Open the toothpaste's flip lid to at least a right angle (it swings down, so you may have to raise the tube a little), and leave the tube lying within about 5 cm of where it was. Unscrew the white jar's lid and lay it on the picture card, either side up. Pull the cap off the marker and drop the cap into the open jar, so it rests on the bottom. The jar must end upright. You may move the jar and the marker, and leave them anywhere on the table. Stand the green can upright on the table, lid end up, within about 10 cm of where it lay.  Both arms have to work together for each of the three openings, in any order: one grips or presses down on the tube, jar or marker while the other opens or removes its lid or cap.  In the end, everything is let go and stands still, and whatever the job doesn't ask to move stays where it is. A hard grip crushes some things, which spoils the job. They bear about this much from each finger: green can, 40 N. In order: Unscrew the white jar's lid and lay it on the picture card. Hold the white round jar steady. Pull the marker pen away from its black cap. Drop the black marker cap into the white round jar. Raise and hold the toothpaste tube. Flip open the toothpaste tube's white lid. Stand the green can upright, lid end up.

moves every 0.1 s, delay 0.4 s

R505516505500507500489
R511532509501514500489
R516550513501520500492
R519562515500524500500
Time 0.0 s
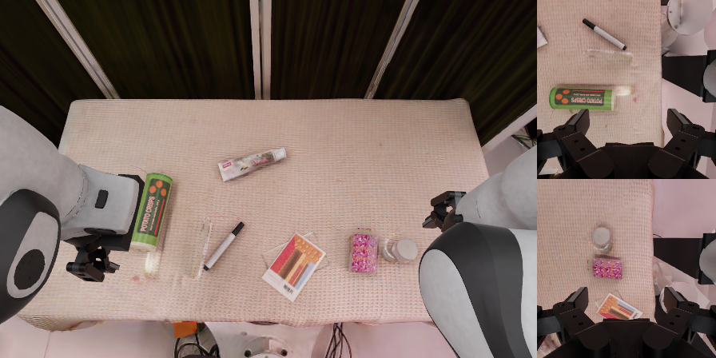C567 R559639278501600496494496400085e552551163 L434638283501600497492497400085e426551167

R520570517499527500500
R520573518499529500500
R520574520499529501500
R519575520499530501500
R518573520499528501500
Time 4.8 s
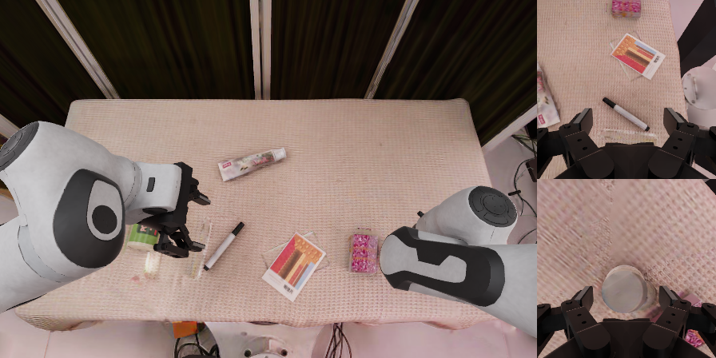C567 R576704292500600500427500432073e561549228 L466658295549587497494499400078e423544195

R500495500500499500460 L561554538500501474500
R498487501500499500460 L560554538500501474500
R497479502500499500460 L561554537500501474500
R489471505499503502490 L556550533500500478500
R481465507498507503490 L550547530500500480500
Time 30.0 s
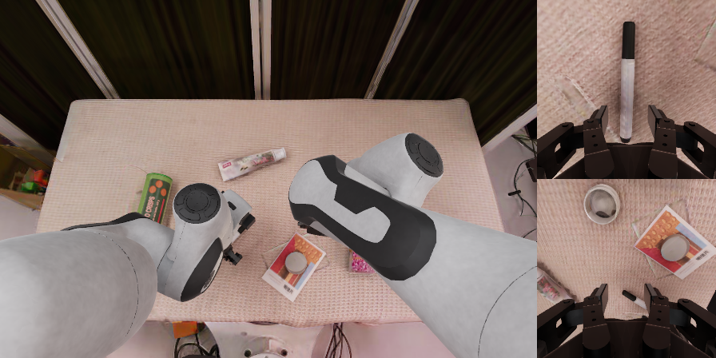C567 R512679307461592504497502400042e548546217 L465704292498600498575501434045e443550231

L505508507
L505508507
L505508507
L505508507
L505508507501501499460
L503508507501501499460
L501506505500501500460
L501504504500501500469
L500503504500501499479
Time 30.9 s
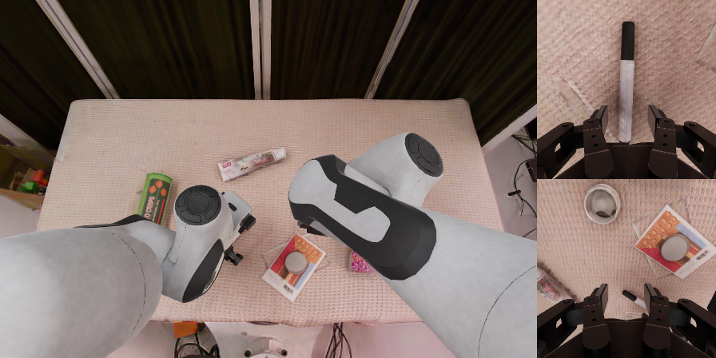C567 R512679307461592504496502400042e548546217 L466706292498600499575501434043e444550233

L500502503500501499486
L500502503500501499486
L500502503500501500486
L500502503
L499502503
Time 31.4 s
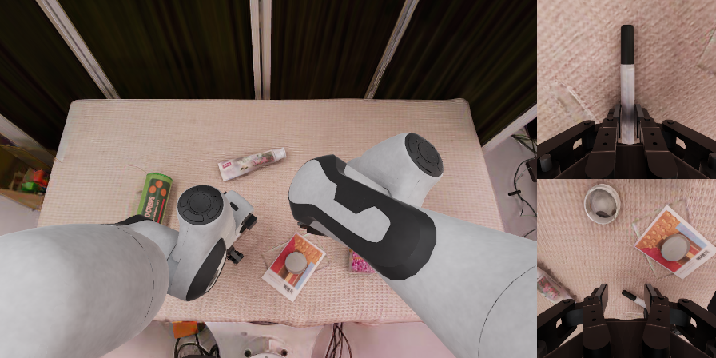C567 R512679307461592504496502400042e548546217 L467707293498600499575501434014e445551234

L499502503
L499502503
L499502503
L499501503
R498498501499500501500 L499497503
R496497502498499502500 L499492502
R494496503498499503500 L500482502500502499490
R493496502497499504500 L501473502501504499490
R494497500497499504500 L507468505501511496490
R496497499497499503500 L511465508502518493490
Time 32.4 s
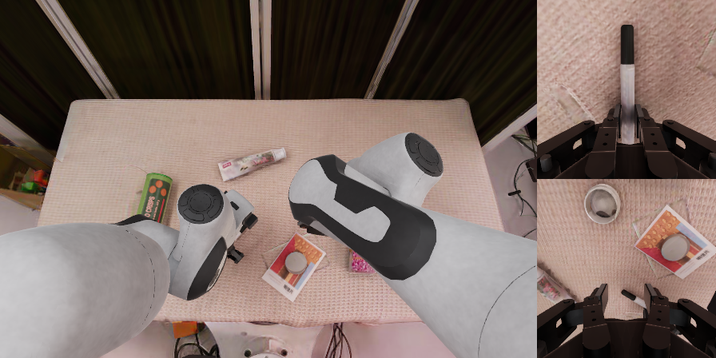C567 R512679307461592504496502400042e548546217 L467707293498600499575501433014e445551234

R497498498498500502500 L518470512504527489490
R498498498 L522476515504534486490
R498498497 L526481517505540485490
R498498497 L526485519506541485490
R498498497 L521489515505533488490
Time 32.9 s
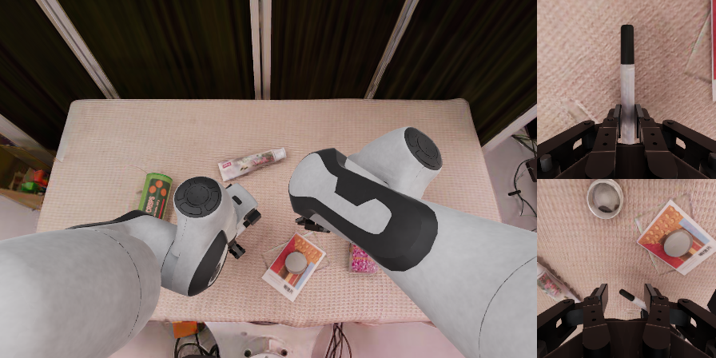C567 R511678309459591503497501400042e548546219 L470701297503600502566500425014e443549231

R498498497 L522491516504531488490
R498498497 L524493517503531488490
R498498498 L523495517502526489490
R499498499 L520496516502521491490
R499498500 L514497511501513494490
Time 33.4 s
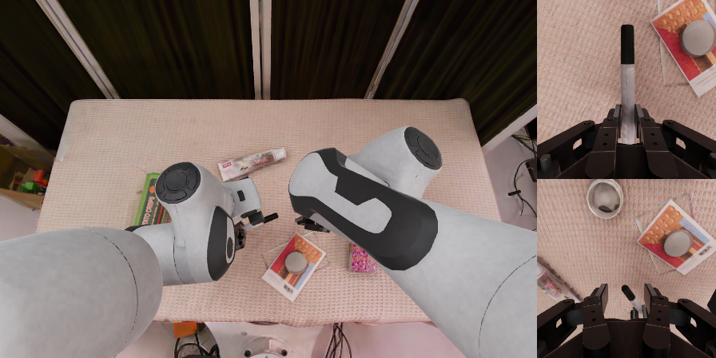C567 R511678309459591503497501400042e549546219 L479695302521598504528498404014e442549230

L509498506500507496490
L506499502499503498490
L504498500
L502498500
L502498499
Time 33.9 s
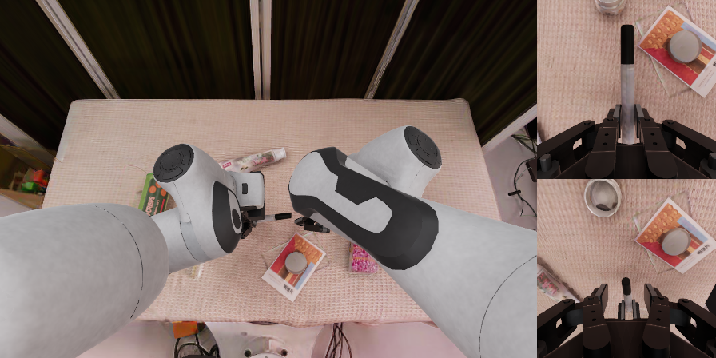C567 R510678308459591501497500400042e549546219 L485693307531595501501500400014e442550233

L501498499
L501498499
L501498499
L501498499
L501498500
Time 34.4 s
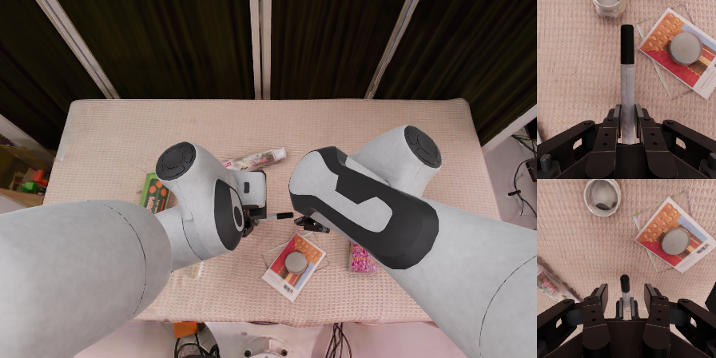C567 R510678308458591501497500400042e549546219 L486693308531595501500501400014e442550234

hold
hold
hold
hold
hold
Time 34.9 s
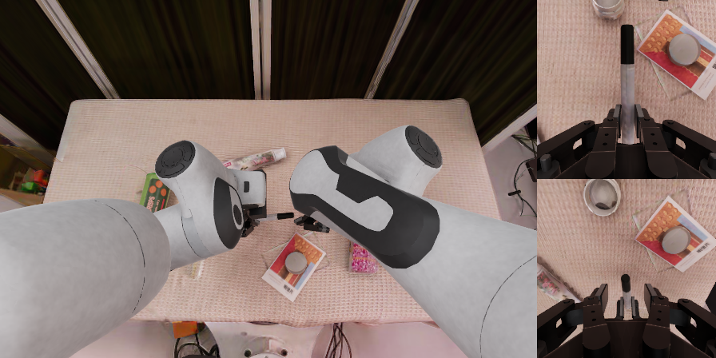C567 R510678308458591501497500400042e549546219 L486693308532595499500500400014e442550234

R497504500
R495509500
R491515500
R488521501
R487523502
R487524505
R489521506
R491518506
R493514506503499499500
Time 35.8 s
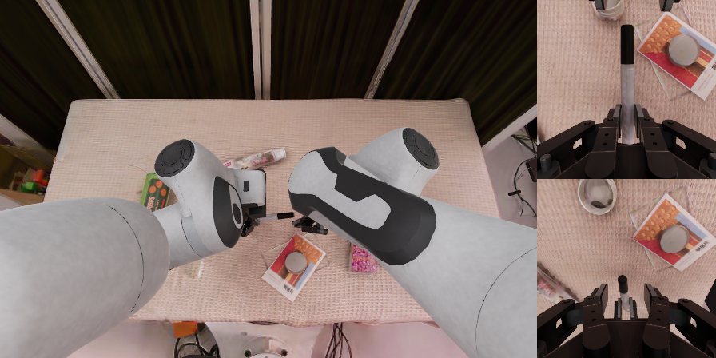C567 R509680307457590500496498400042e549547220 L486693308532595499499499400014e442550234

R495511506503499499500
R496508506503499499500
R496507506503499499500
R496506506503499499500
R497506505503499499500
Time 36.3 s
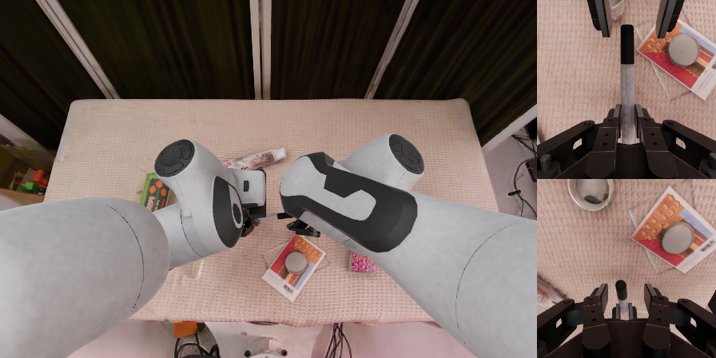C567 R506685307457590499496497400042e549548225 L486693308532595499499499400014e442550234

R497506505503499499500
R497506504503499499500
R497506504503499499460
R497506504503499499460
R497506504503499499461
R497506504503498499470
R497506503503499499479
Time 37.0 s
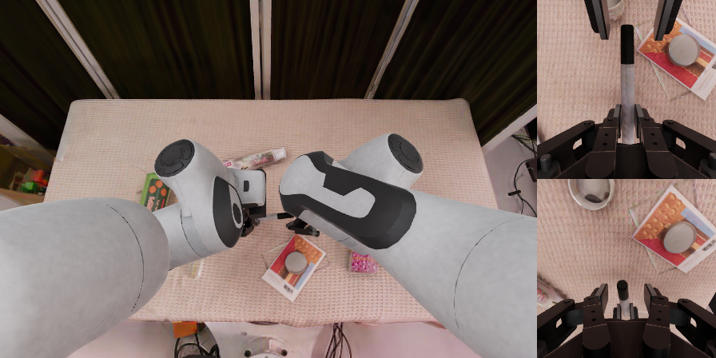C567 R506685308457590499496497400040e549548226 L486693308532595499499499400014e442550234

R497506501502499499487
R498506501501499499487
R498506500501499499487
R498506500
R498506500
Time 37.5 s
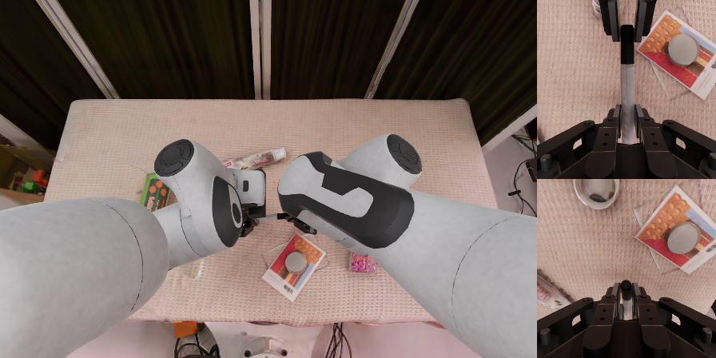C567 R506685309457590500497499400014e549548226 L486693308532595499499499400014e442550234

R498506500
R498506500
R499505500 L500500499
R500505500
R503504500 L498500499
R505503500 L496501499
R508502500 L493502499
R511501500 L490503499
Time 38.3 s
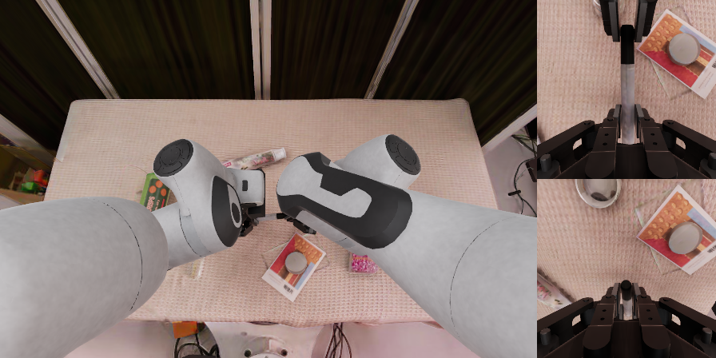C567 R506685309457590501497500400014e549549226 L486693308532595499499499400014e442551234

R513500500 L488503499
R515500500 L486504498
R516499500 L485504498
R517499500 L484505498
R518499500 L483505498
R519498500 L482505498
R520498500 L481506498
R522498500 L481507498
R528500502500500498490 L480510498500500505490
R533502504500501496490 L479513498500500510490
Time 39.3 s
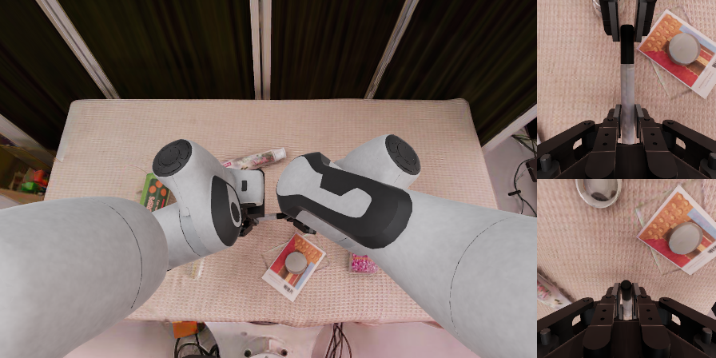C567 R506685309457590501498500400014e549549226 L486693308533594499499499400014e441551234

R543506508500501493490 L479519498499500517490
R553509511500500490490 L479525498499499523490
R561510516500501488490 L477532498500498525490
R564510520501503487490 L476537498500498525490
R554510519501504488490 L486537496499498519490
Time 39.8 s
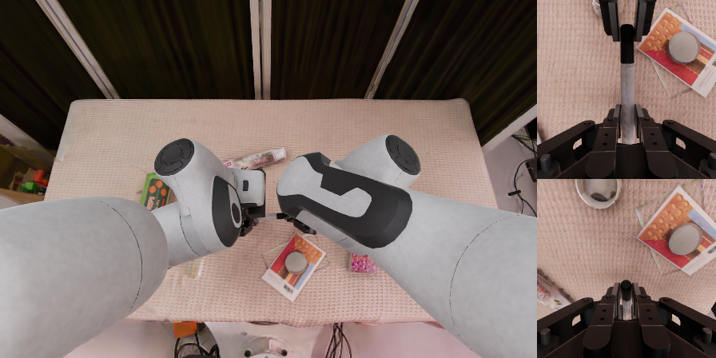C567 R506686309457590501498500400014e549549227 L486693308532595499498499400014e442551234

R543510516499503489490 L494534499500498514490
R532509512499503490490 L496528503500498508490
R526507511499503491490 L495524506501498505490
R518503508499503494490 L493518508501497503531
R511500505499503496490 L493514507502497503531
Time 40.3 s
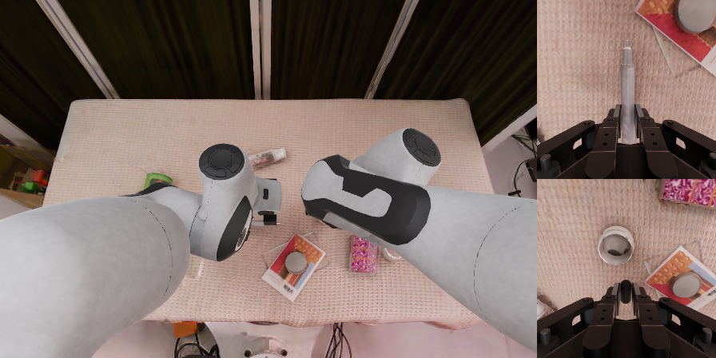C567 R524691313470595501500501400014e552550230 L481700306504600498497498400014e447553237

R507498504499503498490 L494510507502498503530
R505497503500503498490 L495509506502498502521
R505496502500502498490 L496503505501498502511
R505496502499502498490 L496499504501498502500
R506496501499502498490 L496489505501497502500
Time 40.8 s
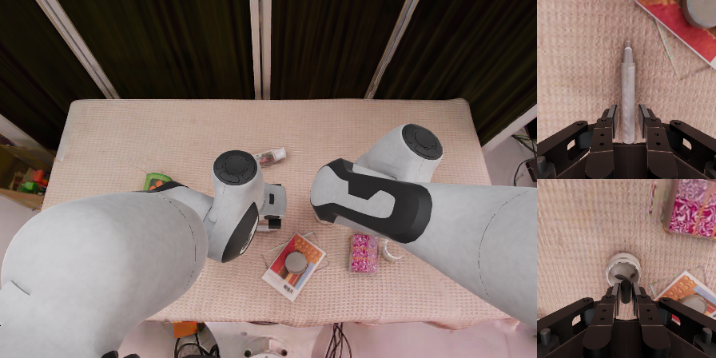C567 R531694315476597500499500400014e554551233 L481705306500600498497498400029e450555240

R506496501499503498490 L495479506501497501500
R506497501499503498490 L496474513502495498521
R506497501499503498490 L496472520503492495521
R506497501499503498490 L497480532505488490517
R506497501499502498490 L497488541505485486508
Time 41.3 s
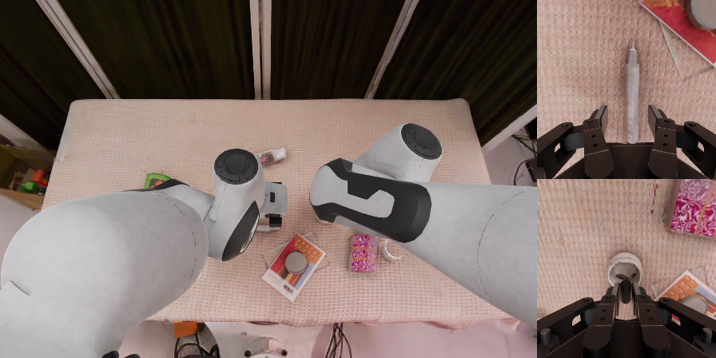C567 R531694316476597501500501400014e554551233 L482705307500600499497499400045e450555240

R506497501499502498490 L498497550507484483500
R505496501 L499503556508484482500
R504497500 L500508559509483482500
R504497500 L501512561509483482500
R504497500 L502514559508484483500
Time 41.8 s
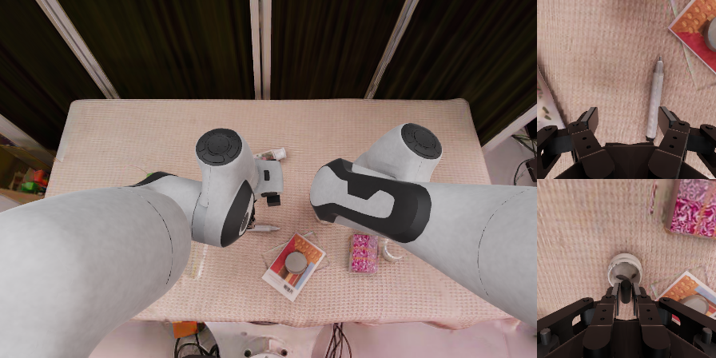C567 R531694316477597501499500400014e554551233 L484694317511599505509504401066e446553237

R504497500 L502514557508485484500
R504497500 L501514548506488487500
R503497500 L500513540505490490500
R501497499 L499513526503493494500
R500497498 L498512516501495497500
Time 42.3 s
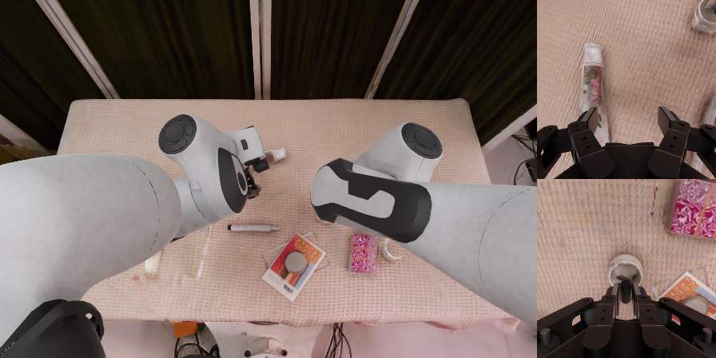C567 R532694316477597501499500400014e554551233 L485692337532592520531510405066e442557246

R500497497 L497512509501497499500
R500498497 L496511506
R500498497 L496510504
R500498497 L494510504
R500498497 L494511504
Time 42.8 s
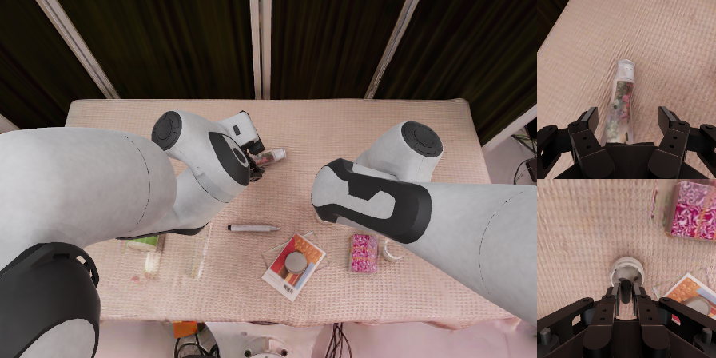C567 R532693316478598501497500400014e554551233 L487692347540587528540510409066e438562254

R501498497 L493511504
R501498498 L493511504
R501497498 L493511504
R500497499 L494511504
R500497499 L495510503
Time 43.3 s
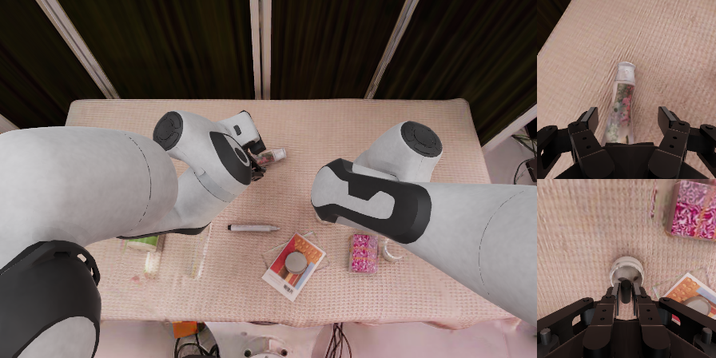C567 R532693316478598501497500400014e554551233 L487692348541587528540511409066e438563254

R500497499 L497507502
R500497498 L499504502
R500497498 L499502502
R501498498 L499502501
R501498499 L499502501
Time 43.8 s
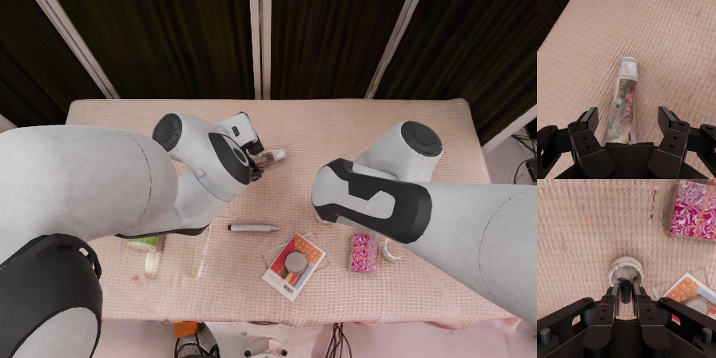C567 R532693316478598500497500400014e554551233 L486694348540587529541511410066e437563256

R501498499 L499502501
R501498499 L498502501
R500498499 L498502501
R500498499 L498503501
R500498499 L498503500
R500498499 L498503500
R500498499 L499502500
R500499499 L499502500
L499502501
L498502501
L498502501
L498503500
R497503500 L501510503500502500500
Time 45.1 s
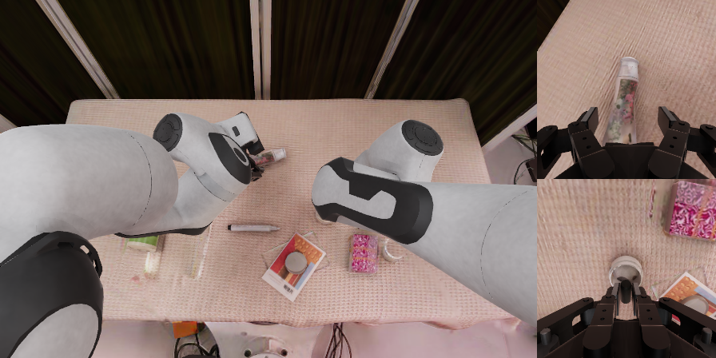C567 R532693316478598500497500400014e554551233 L486694348540587529541511410066e437564256

R494506501 L504517506499504500500
R494510501 L507524510499506500500
R495513502 L509528512499508500500
R497517502 L510528512499508500500
R498519503 L509526511499507500500
R498519505 L507520508499505500500
R498519506 L506514506499504500500
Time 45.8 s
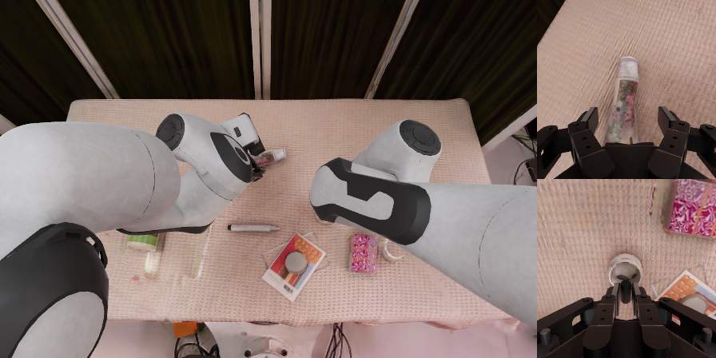C567 R531693316478598500498499400014e553551233 L487697349541587528539511408066e437566258

R497517508 L504509504499503500500
R497515508 L503505502
R498513509503501500490 L503504500
R498512509503501500490 L502503499
R498512508 L502503499
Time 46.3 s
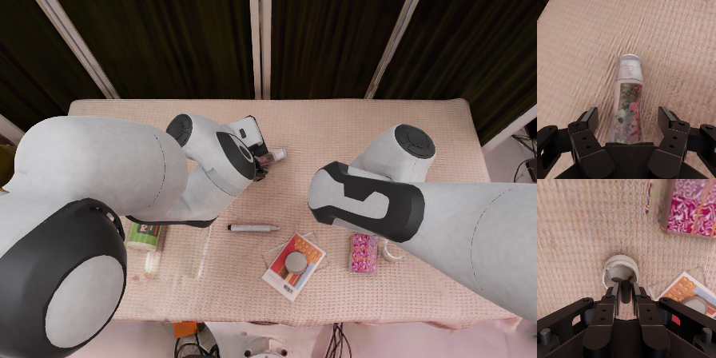C567 R531696314478598498498497400014e553552235 L490705353542587526534511407066e437572264

R498512508 L502503499
R498512508 L502503499
R498512508 L502503498
R498512508 L502503498
R499512507 L501503498
R499512507502501500522 L501503499499501500460
R500512507502501500522 L500503499499501500460
R500512507502501500522 L500503499499501500460
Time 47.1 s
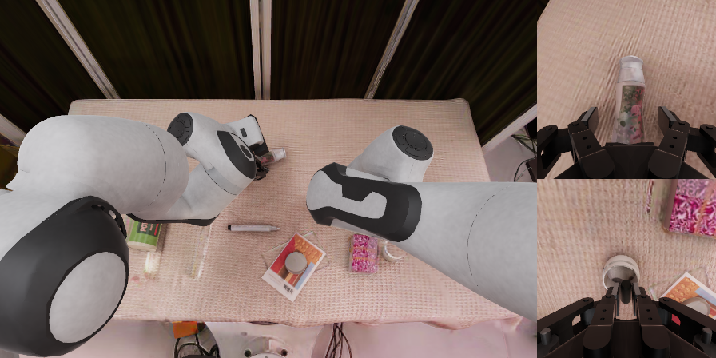C567 R530697315478598498498498400014e553553236 L490705353543587526533511406066e437573265

R499510506501501500514 L500502499499501500460
R499506506502501500505 L500502499499501500460
R499503507 L500502499499501500468
R499502507 L500502499499501500475
R499502506 L500502499499501500476
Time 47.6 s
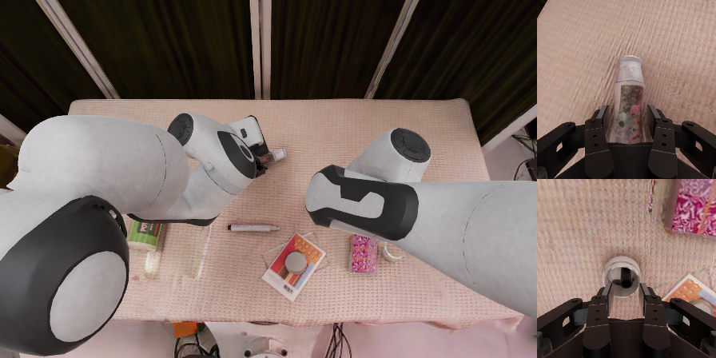C567 R530699315478598499498498400033e554553237 L490705353543587525533511406037e437573265

R499502506 L500502499499501500476
R499502505 L500502499
R499503504 L499502499
R499503504 L499502499
R499502503 L499502499
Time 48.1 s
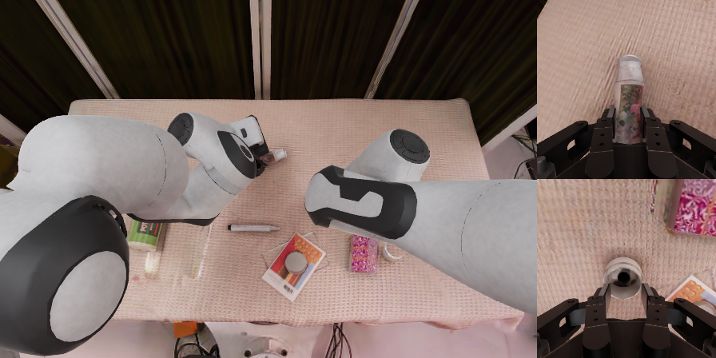C567 R530699315478598500498499400036e554554238 L490705353543587525532511406024e437573265

R499501503
R499500502 L499501499
R499496502 L499498499499500499490
R499491502 L500495499498500498490
R498483504 L500489499497500496490
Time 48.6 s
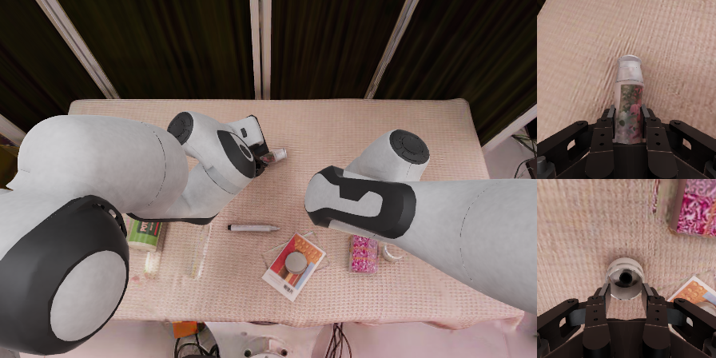C567 R530700316478598500497500400036e554554238 L490705353543587524532511406024e437573265

R497475505500499500500 L500483499496500494490
R493470511500497500500 L500477499496499493490
R489468516499495499500 L499471499496499492490
R484471525498493499500 L500469500497498493490
R481476533498491499500 L501470499498498493490
R480481539498490499500 L502475498499498495490
R479486544498490499500 L502481497499498497490
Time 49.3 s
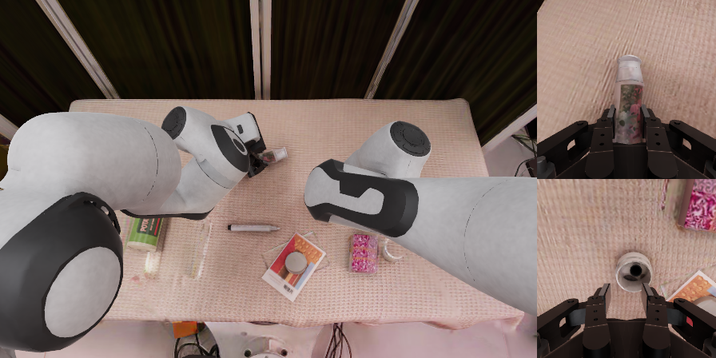C567 R529695320478598502498502400036e553553237 L491704353548585520531505405024e436573265

R479491546497490499500 L502485497499498498490
R479493548497490499500 L502486497
R479493549497489499500 L502487497
R479492550497489498500 L501487498
R479492549497489498500 L501486498
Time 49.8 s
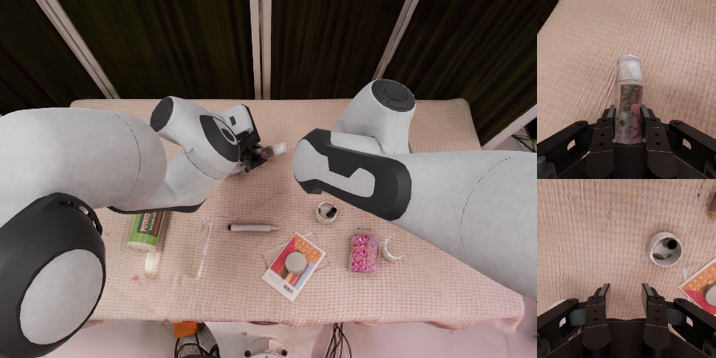C567 R522686332480598501510503401036e552555239 L490699353553583517531500405024e433571263

R479492548497490498500 L501486498
R481494540498491499500 L501487498
R483497533498493499500 L501486498
R487500521498494499500 L501486498
R490502512497496499500 L501486498
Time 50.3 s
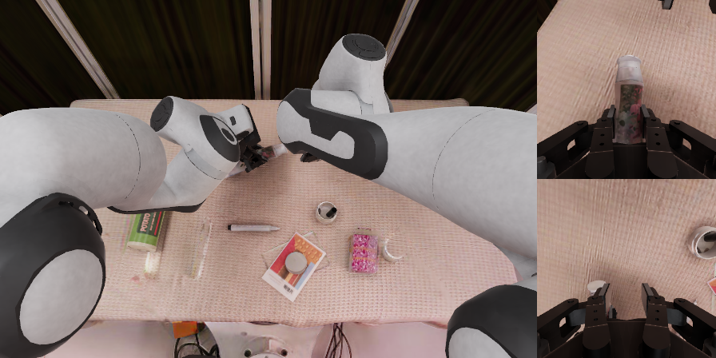C567 R513682349482598498523502403036e550562249 L490699353553583517531500405024e433571263

R495501506497497499500 L501486498
R498499503498498500500 L501486498
R501497502 L501488498
R503496501 L500491497
R503496501 L499496495
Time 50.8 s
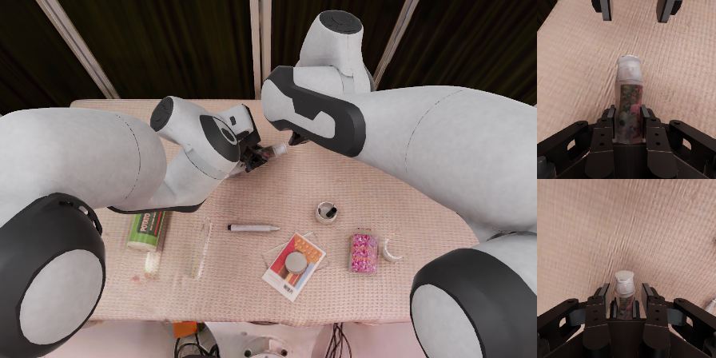C567 R507682358483598496529502404036e548569256 L491699353553583517531500405024e433571263

R503496501 L498500495
R503496501 L498501495
R503496501 L498501496
R503496501 L498501496
R502497500 L498501496
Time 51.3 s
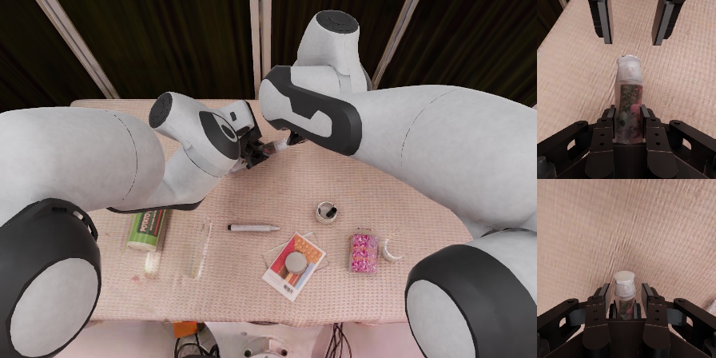C567 R506683359483598496529501404036e547570257 L491696354553583518532500405024e433569262

R502498500 L499501496
L499500497
L499500497
L499500497
L499500497
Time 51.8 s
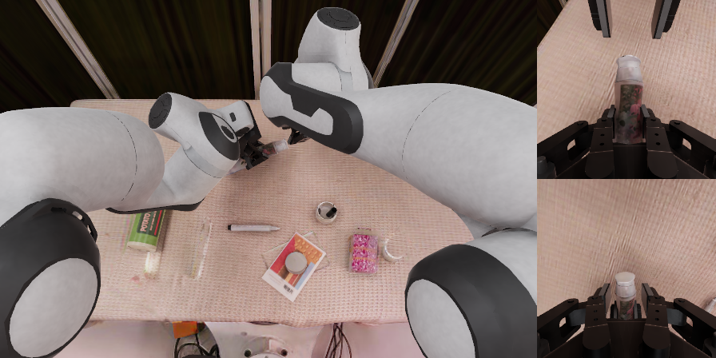C567 R507682359483598495529501404036e548570257 L491696354553583518532500405024e433569262

L499500497
L499500497
L499500498
hold
hold
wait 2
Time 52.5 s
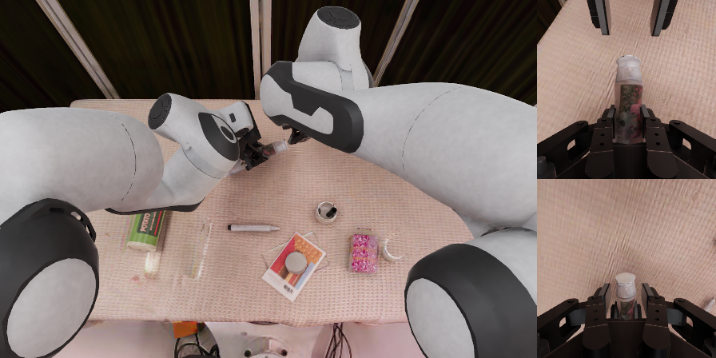C567 R507682359483598495530500405036e548570257 L491696353553583518532499405024e433569262

R497503499500500500464
R495506499500500500464
R493509498500500500467
R490512498500500500476
R490513499500500500485
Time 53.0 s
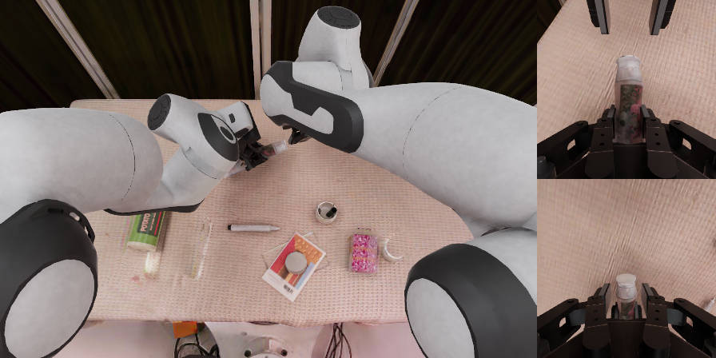C567 R507682359483598495531500405034e548570257 L491696353553583518532499405024e433569261

R490514500501501500494
R493514502
R495514504
R498513506503502500500
R500512507503502500499
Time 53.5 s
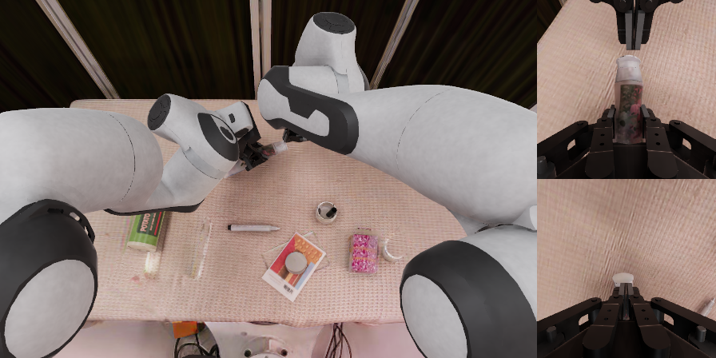C567 R505685357483598493532498405001e547571258 L491696353553583518533499405024e433569261

R503511508503502500499
R504511508503501500499
R505512508503501500499
R505513508503501500499
R504514508503501500499
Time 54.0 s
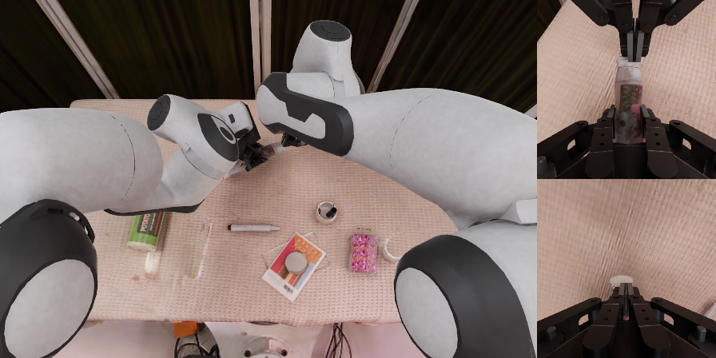C567 R505689357483598491531497405001e547573260 L490696352553583518533499405024e433569261

R503515508503500500499
R502516507503500501499
R500517506503500501499
R498517505503500501499
R497516504503500501499
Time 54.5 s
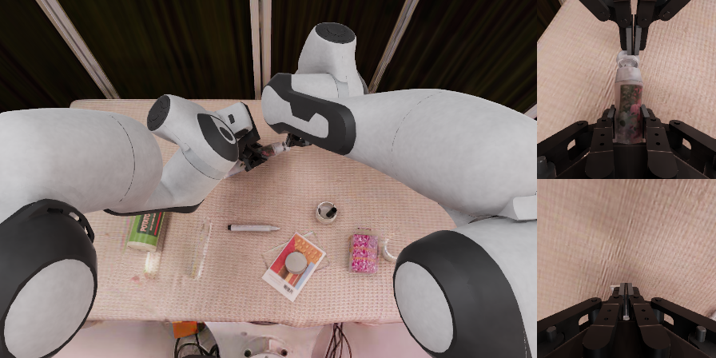C567 R508691358484598492530497405001e547574261 L490696352553583518532499405024e433569261

R495515503503500501499
R495514504503500501499
R494513504503500500499
R494511504503501500499 L498502500
R494509504504501500499 L498502500
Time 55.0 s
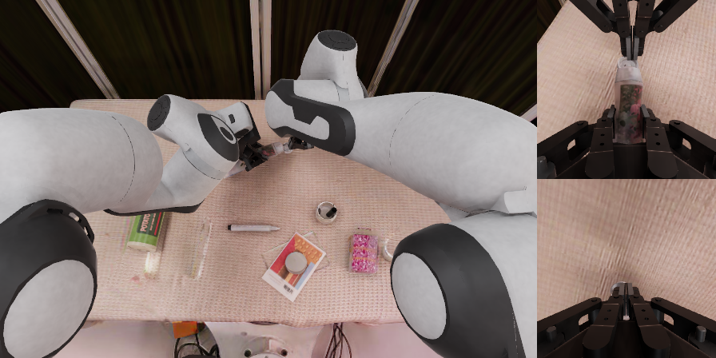C567 R509696358484598492531497405001e548576263 L491696353553583518532500405024e433568261

R495508504504501500499 L499502500
R496507505503501500499 L499502500
R498506505503501500499 L500502500
R502501506503501500499 L500504500500500499490
R506496508503501500499 L500507500
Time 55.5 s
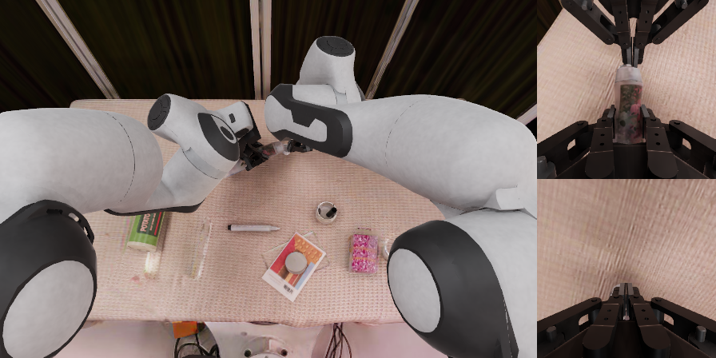C567 R509699358484598491531497405001e547578264 L491696353553583518532500405024e433568261

R511490510503501500499 L500511500501500498490
R515485511 L500515500
R518479510502500500540 L499520500501500497490
R519475507502500500540 L498522500
R518471504501500500540 L497522501
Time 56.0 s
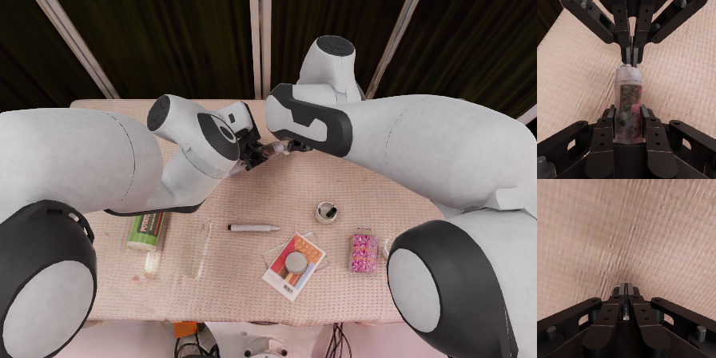C567 R509698359484598492531498405001e548578264 L491696353554582519533500405024e433569261

R518469503500500500540 L496520502500500498490
R516469501500500500539 L496517503
R515470501500500500530 L496514503
R511476499500500500522 L496513503
R507482498500500500514 L496513502
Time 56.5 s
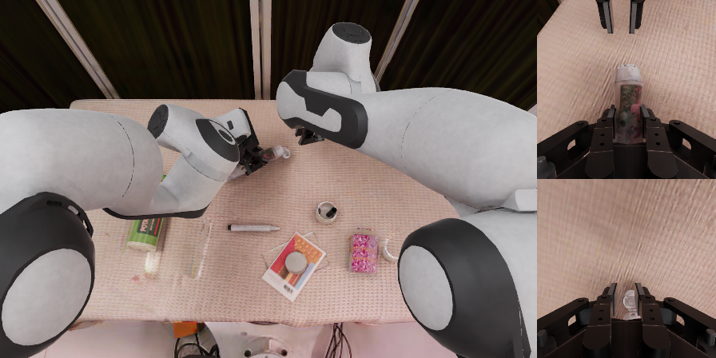C567 R515694363483598494530500405021e550577263 L491699352556581519532500405024e431570263

R504488497500500500505 L496512502
R501492496 L496512502
R501494495 L497510503
R501494495 L498509503
R501494496 L499508503
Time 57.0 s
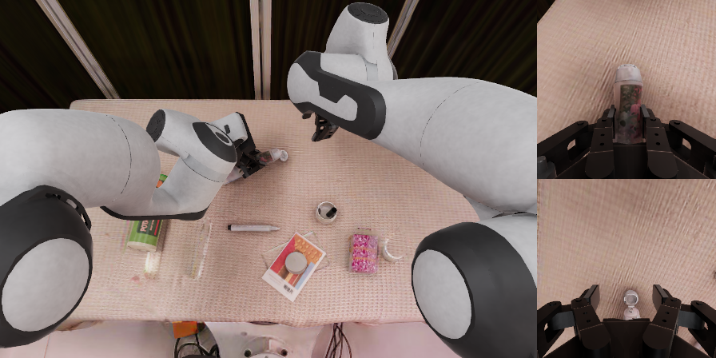C567 R521685365484598494531500405060e552574261 L489703351556580519532500405024e430572265

R501494496 L500508503
R501494496 L500507503
R501494496 L500507503
R501494496 L500507503
R500495496 L499507503
R500496496 L499507503
R500498495 L499507503
R500499495 L500506503
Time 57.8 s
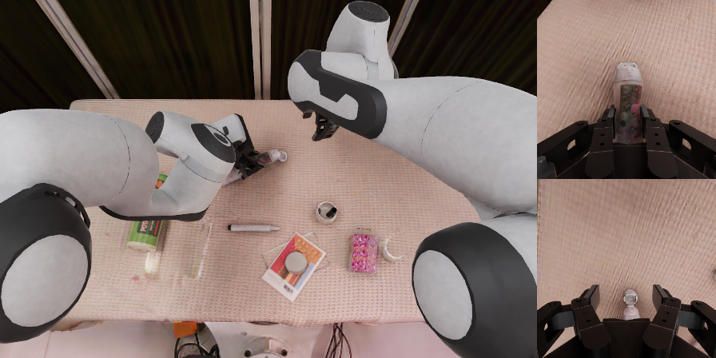C567 R521685365484599494531500405060e552574261 L488704351556580519532500405023e429573266

R500500495 L500505502
R500500495 L500506502
R500500495 L500506502
R500500495 L500506502
R500500496 L499505502
